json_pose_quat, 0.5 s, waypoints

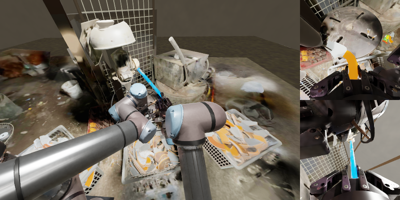R 576 -29 586, 74 25 62, -35 -65 67, 31. L 498 89 449, 25 2 -97, 2 -100 -2, 35. Camera 76 5 1016, 72 5 -69, 5 -100 -3
{"right": {"position": [0.576, -0.029, 0.586], "rotation": [0.314, 0.337, 0.273, 0.844], "gripper": 0.031}, "left": {"position": [0.498, 0.089, 0.449], "rotation": [0.011, -0.992, -0.009, -0.126], "gripper": 0.035}}

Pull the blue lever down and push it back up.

{"right": {"position": [0.555, -0.044, 0.609], "rotation": [0.308, 0.377, 0.334, 0.807]}, "left": {"gripper": 0.000}}
